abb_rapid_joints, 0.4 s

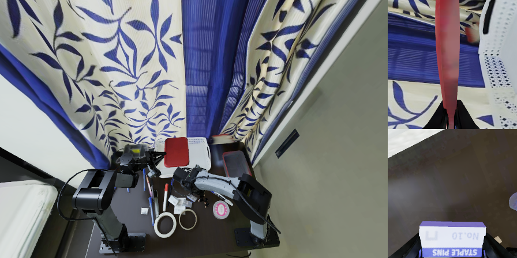R joints 56 110 74 -51 14 77, 229 -39 42, 22 -10 -97, -36 -93 2, 51. L joints -4 108 36 70 61 90, 376 134 162, 41 -91 -1, -2 0 -100, 9. Camera -47 -14 901, 63 -2 -78, -4 -100 0
T_ROB_R: MoveAbsJ [56.1,110.4,73.8,-51.4,13.7,76.8], vmax, fine, tool0;
T_ROB_R: g_MoveTo 50.6;
T_ROB_L: MoveAbsJ [-4.3,107.7,35.7,70.5,61.2,90.1], vmax, fine, tool0;
T_ROB_L: g_MoveTo 8.7;

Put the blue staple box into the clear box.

T_ROB_R: MoveAbsJ [39.2,93.7,69.7,-56.0,12.7,49.9], vmax, fine, tool0;
T_ROB_R: g_MoveTo 32.0;
T_ROB_L: g_MoveTo 0.0;
